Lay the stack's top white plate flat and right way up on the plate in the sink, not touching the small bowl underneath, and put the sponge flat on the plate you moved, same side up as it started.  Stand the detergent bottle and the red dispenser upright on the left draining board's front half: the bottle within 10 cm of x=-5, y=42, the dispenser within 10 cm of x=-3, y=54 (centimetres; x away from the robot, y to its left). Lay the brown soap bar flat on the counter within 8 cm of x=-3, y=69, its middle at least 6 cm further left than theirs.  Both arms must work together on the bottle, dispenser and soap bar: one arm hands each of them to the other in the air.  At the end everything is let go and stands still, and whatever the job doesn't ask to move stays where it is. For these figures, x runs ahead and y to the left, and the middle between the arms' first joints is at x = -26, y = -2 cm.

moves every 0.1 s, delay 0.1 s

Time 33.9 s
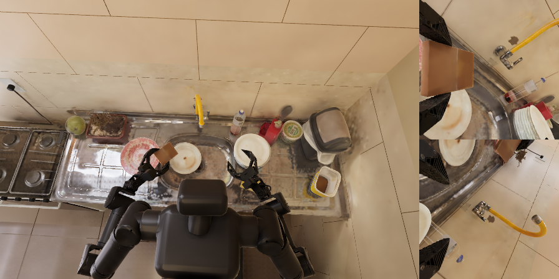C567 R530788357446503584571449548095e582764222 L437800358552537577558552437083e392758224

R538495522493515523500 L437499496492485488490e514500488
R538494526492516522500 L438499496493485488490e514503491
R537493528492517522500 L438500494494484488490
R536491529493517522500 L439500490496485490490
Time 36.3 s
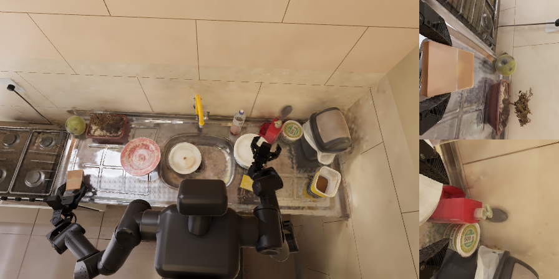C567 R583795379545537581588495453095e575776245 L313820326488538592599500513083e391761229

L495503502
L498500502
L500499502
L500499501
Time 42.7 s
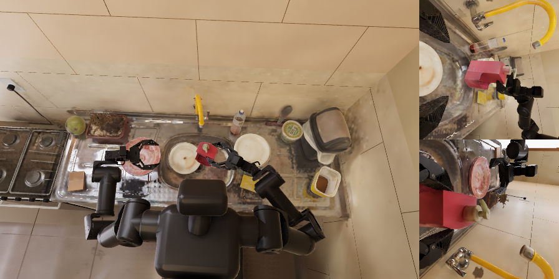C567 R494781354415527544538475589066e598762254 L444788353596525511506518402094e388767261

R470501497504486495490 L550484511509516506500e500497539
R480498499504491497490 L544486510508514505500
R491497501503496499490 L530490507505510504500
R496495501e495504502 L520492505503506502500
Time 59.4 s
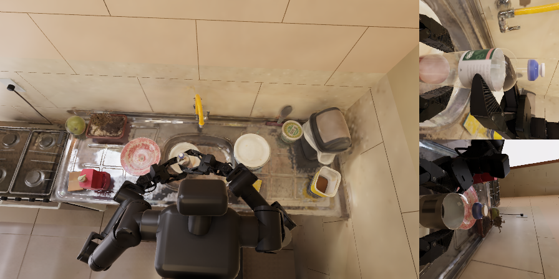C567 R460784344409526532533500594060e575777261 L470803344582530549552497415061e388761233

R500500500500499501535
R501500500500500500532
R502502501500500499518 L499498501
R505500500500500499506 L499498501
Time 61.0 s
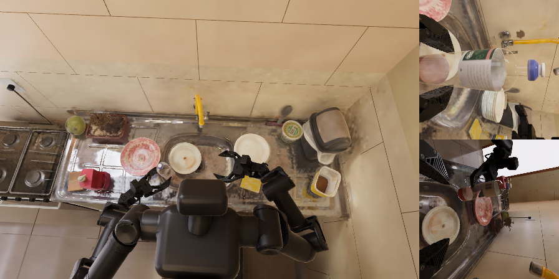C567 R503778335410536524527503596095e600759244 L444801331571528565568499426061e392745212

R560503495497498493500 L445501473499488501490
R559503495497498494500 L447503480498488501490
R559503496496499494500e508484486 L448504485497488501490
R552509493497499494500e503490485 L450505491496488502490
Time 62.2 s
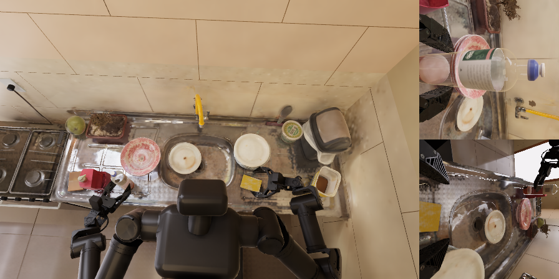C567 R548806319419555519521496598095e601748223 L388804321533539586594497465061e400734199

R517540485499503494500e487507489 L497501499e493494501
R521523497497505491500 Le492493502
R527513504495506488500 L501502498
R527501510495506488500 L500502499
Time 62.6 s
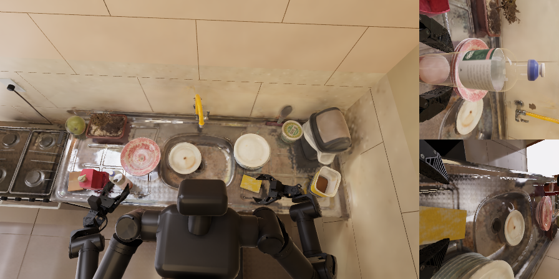C567 R556819315427565522525496597095e597750219 L387803321532539586594497467061e398732200

R526498511494506489500
R518497509496504491500
R511497506498502494500
R505498503
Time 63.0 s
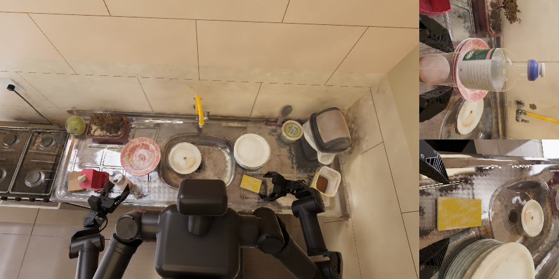C567 R565819318438575521532500595095e601747221 L387804321532539586594497467061e398732200

R502499501
hold
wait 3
R499504501 L499503499
R496508502 L498506498499500501490
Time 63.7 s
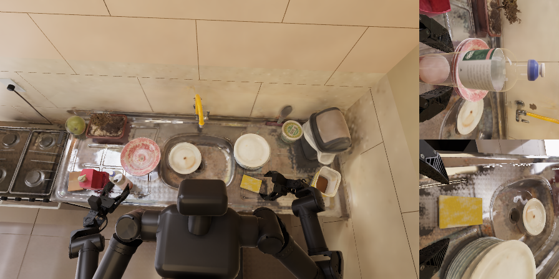C567 R565819318439576521533500594095e601747221 L387804321532539586594497467061e398732200

R491515504 L498512498498501502490
R487520505 L497515498498501503490
R486519505 L498514499
R487515505 L499511500
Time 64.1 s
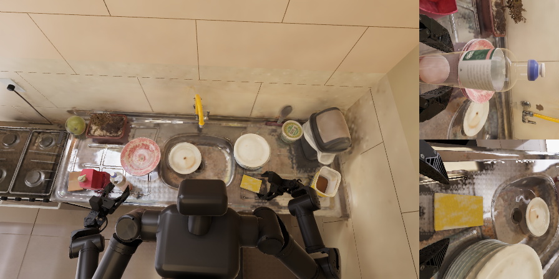C567 R562825320439577521533500594095e601749224 L386809319531542585594499466061e397733201

R489513505 L500507500
R490512504 L500504500
R492508503 L501502501
R494505502
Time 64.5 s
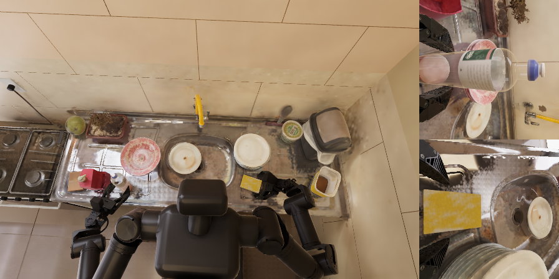C567 R558830321439577521533500595095e600751226 L385811319531542585594499467061e397735201

R497502502500499500460 L501500501500500500534
R499501501500499500460 L501500500500500500534
R500500501500500500460 L501500500500500500531
R500501500500500501460 L500500500500500500516
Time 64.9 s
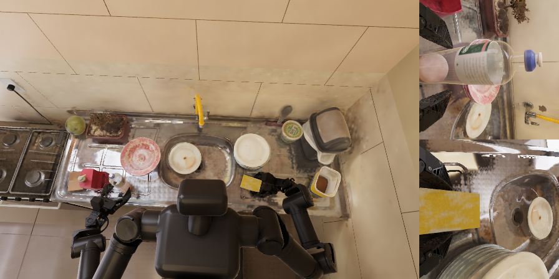C567 R557831322439577521532500595071e600752227 L385812319531542585594499467083e397735201

R500501499500500501460 L500500500500500500505
R500501499499500500460
R499501499499500500460
hold
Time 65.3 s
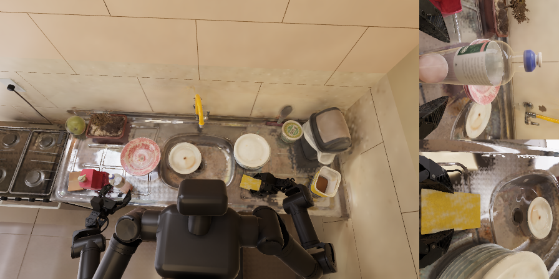C567 R557831322439576521532500595065e600752227 L385812320531542585594499467094e398735201

hold
hold
hold
hold
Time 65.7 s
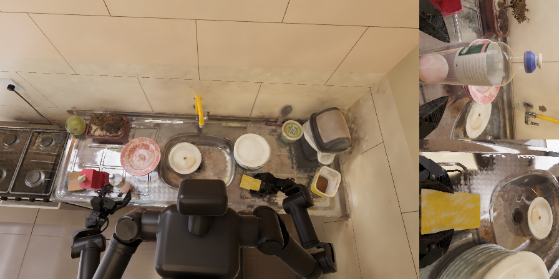C567 R557831322439576520532500595065e600752227 L385812319531542585594499467094e398735201

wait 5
R500497498 L499499497
R501494497 L498497494
R498486493 L495493486
R495480491 L493490480
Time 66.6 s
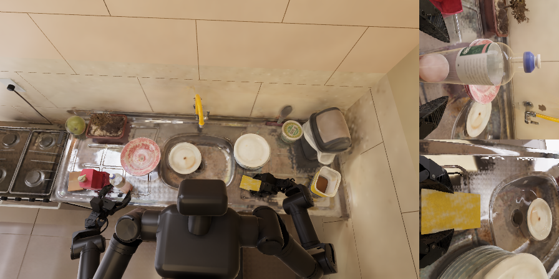C567 R557830320439577520532501595065e600751226 L385811318531542585594499466094e398734201

R483474488499502501490 L490488473
R474472487497503501490 L488486469
R460472491496502501490 L488488470
R453474496496502501490 L489490474e501479494
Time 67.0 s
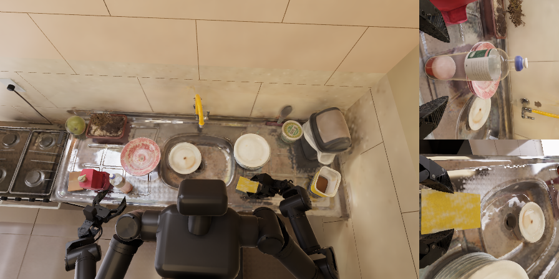C567 R549821316439577518535505594065e599750223 L382805308531542585594499466094e401728197

R449480508499499501490 L492493482e496482497
R450486517500498500490 L495498487
R451494527501496499490e493530552 L498499493
R449498534503494499490e486532560 L498500497
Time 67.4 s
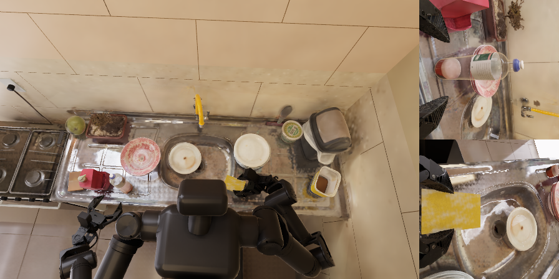C567 R530816318439578514535511593064e599756233 L380803302531542585594499466094e401723195

R448501538503494500490 L498500499e492493502
R449501539503494499490 L498500499e491492503
R450501539503495499490 L500502498
R449500539502494499490 L499501498
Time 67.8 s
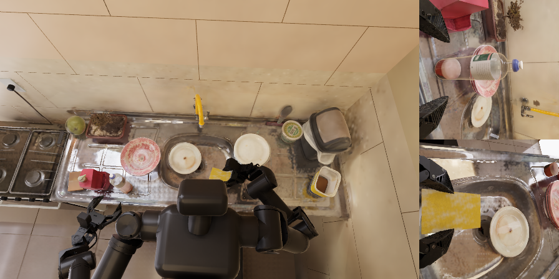C567 R511819331440579509528510595064e592767256 L379802302531542585594499466094e399721196

R449501538502494499490
R449501539502495499490
R449502536502495499490
R449502536502494499490 Le492495503
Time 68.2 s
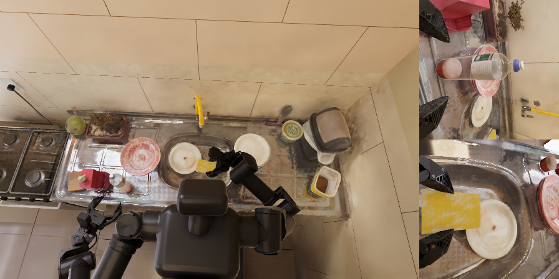C567 R492822344441581505521510597064e578771278 L379802301531542585594499467094e399721196

R449503534502494500490 Le492494503
R451504533503495501490 L501502499
R457509527505496503490
R461514521506497505490
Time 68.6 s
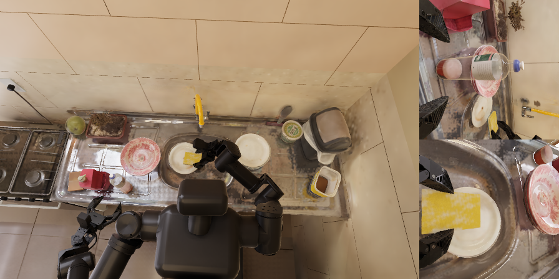C567 R474826357441581502513507599064e563771292 L379803301531542585594499467094e398719197

R470518512506498506490
R475518506506498507490
R484515502504499506490
R491510501502500504490e502499502
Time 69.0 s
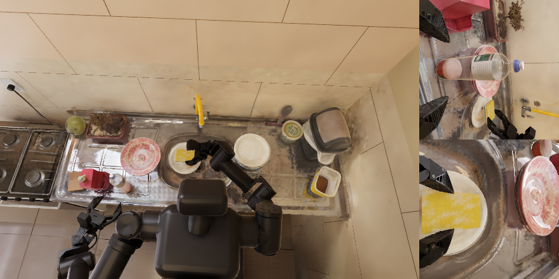C567 R462832363435575507509498600065e556772293 L379803301531542585594499467094e397719197

R495503502e504497505
R501500504
R500497504
R500498503
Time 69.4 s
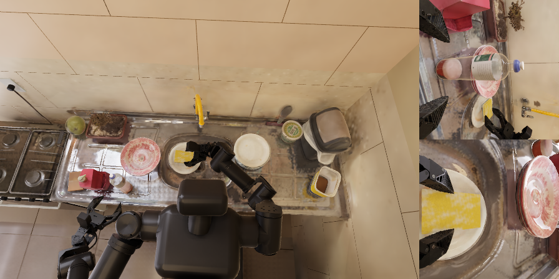C567 R461835362433574507509498600065e557772293 L379803301531542585594499467094e397719197

R500498503
R500498503
R500498502
R500499502
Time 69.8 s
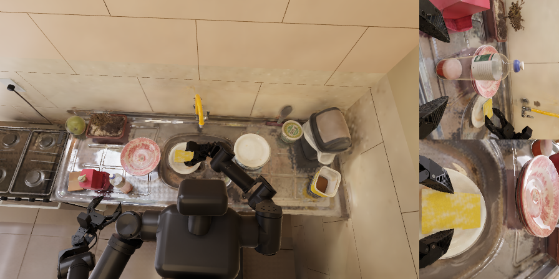C567 R461834363433574508509497600065e557772293 L379803301531542585594499467094e397719197

hold
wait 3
R500503500
R500506499
R499511498499499500490
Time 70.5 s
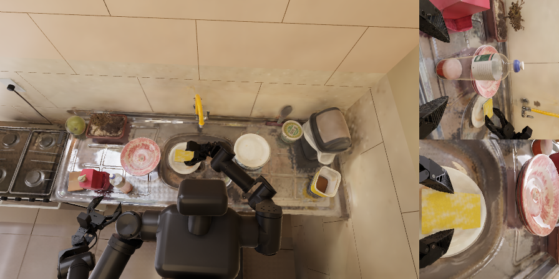C567 R461835363433573509509497600065e557772293 L379803301531542585594499467094e397719197

R499515497e499497506
R500515498e501496506
R502512500
R502508500
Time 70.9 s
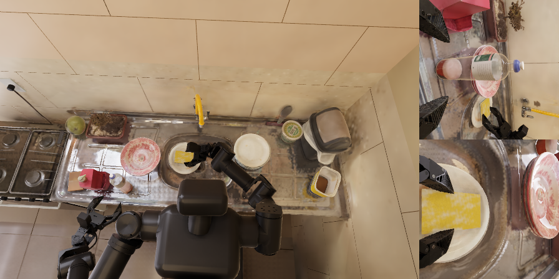C567 R461840363432573507508498600065e557771295 L379803301531542585594499467094e397719197

R500505499
R499502499
R498501498e501497504
R499500498e502497504
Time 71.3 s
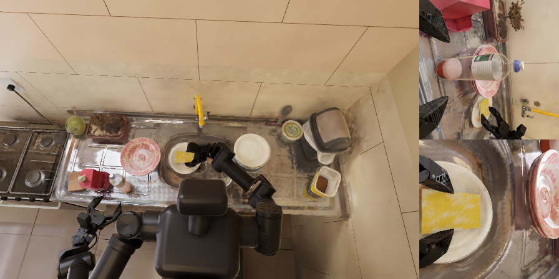C567 R461841363432573507508498600065e557771295 L379803301531542585594499467094e397719197

hold
hold
hold
hold
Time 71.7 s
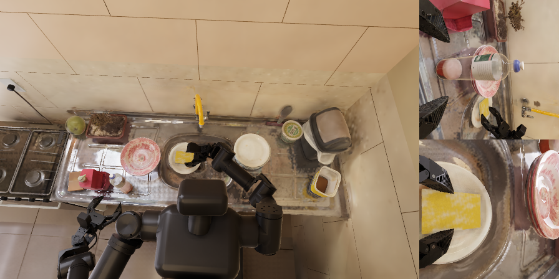C567 R461841363432573507508498600065e558770296 L379803301531542585594499467094e397719197

R500501499499500499530
R500500500499500500530
R499499500500500500527
R500500500500500500515
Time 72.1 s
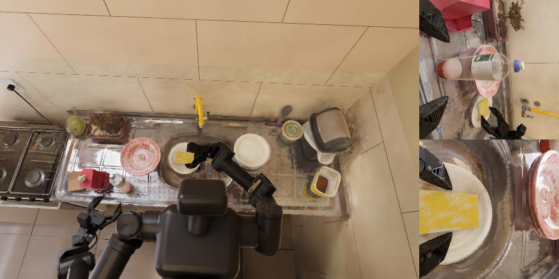C567 R461841363433574507508498600085e558770296 L379803301531542585594499467094e397719197

R501497500500500500505e506496506
R503494500e508494506
R508485502
R508477502
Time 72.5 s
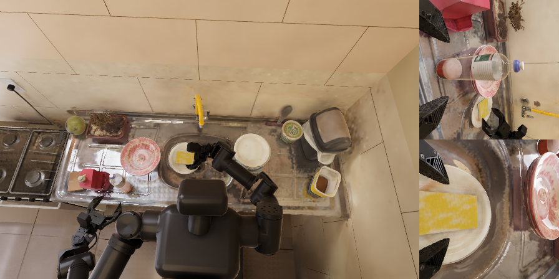C567 R461839362433574507508498600095e560769297 L379803301531542585594499467094e397719197

R512466501
R516459502
R518460502
R517462502
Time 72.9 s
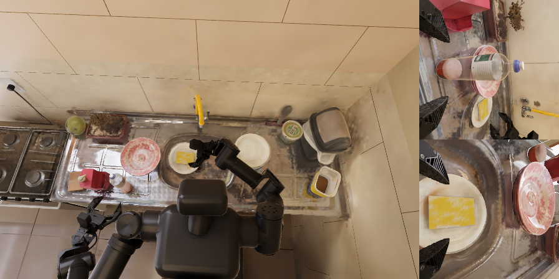C567 R466826362433574507508499600095e566767297 L379803301531542585594499467094e397719197

R513474501
R508482502
R504493500
R502496501
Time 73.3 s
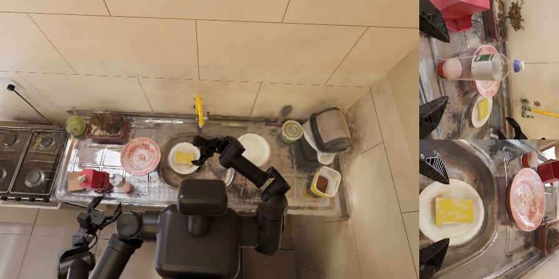C567 R470817362433574507508498600095e571765298 L379803301531542585594499467094e397719197

hold
hold
hold
hold
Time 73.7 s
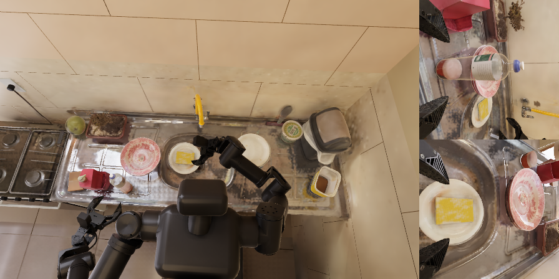C567 R471816362433574507508498600095e571765298 L379803301531542585594499467094e397719197

hold
hold
hold
hold
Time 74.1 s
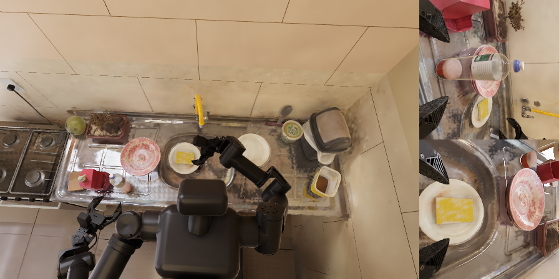C567 R471816362433574507508498600095e572764298 L379803301531542585594499467094e397719197

hold
hold
hold
hold
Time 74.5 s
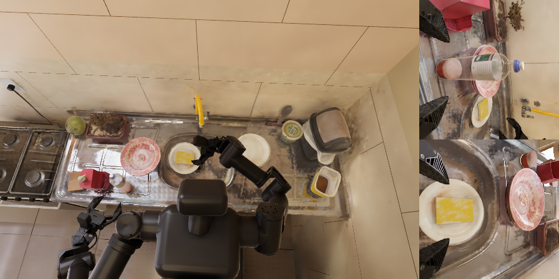C567 R471816362433574507508498600095e572764298 L379803301531542585594499467094e397719197

done
